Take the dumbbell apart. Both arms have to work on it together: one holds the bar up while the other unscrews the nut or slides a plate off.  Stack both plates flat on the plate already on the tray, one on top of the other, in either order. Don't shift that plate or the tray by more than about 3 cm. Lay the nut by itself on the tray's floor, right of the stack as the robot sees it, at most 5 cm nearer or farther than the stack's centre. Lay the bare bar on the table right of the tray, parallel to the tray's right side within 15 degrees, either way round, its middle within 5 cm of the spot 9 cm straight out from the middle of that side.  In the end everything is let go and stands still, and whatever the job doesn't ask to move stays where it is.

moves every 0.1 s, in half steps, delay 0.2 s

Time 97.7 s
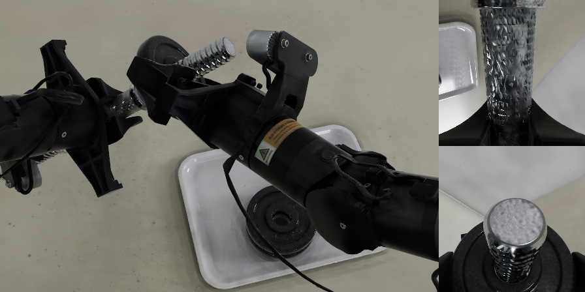C559 R489609339432523569557576531094 L475630341548569554462461584021

R577430512506504506490 L496506502
R556444508506504506490 L498506500
R532456504508502507490 L500504500
R514464501508500507490 L502504498
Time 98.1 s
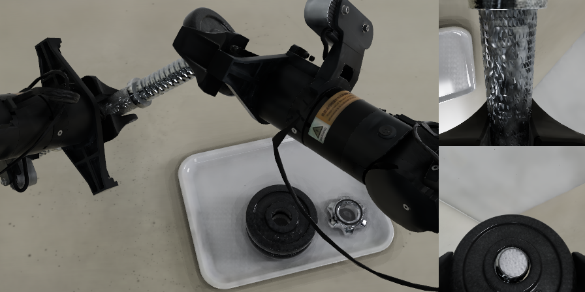C559 R500602341433524570558576529094 L474630341547569555462460583021

R510466501508502507490 L502504498
R510466501508502507490 L502504498
R510466501510502507490
R508468501507502509490
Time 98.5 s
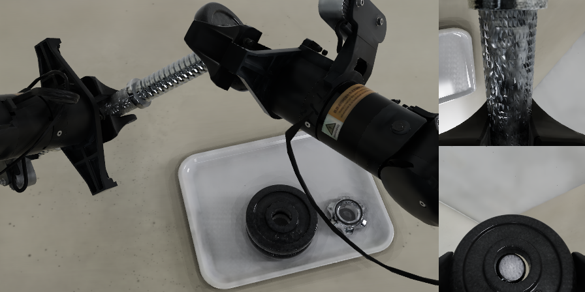C559 R502601341433524570558576529094 L474630341547569555462460583021

R506472500508500507490
R498476500506500506490 L504502498
R496478500506500506490 L506504494500506502490
R494480500506498504490 L506504494500508504490
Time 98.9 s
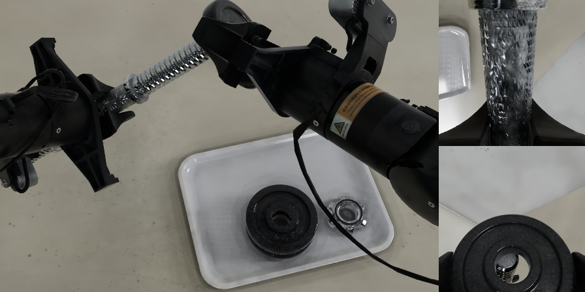C559 R504600342434524571558576528094 L473630342546569556457462582021

R494482500506498504490 L506504494500508504490
R494484498504498504490 L506504494500506502490
R496488500 L504504494
R496492500 L502504496
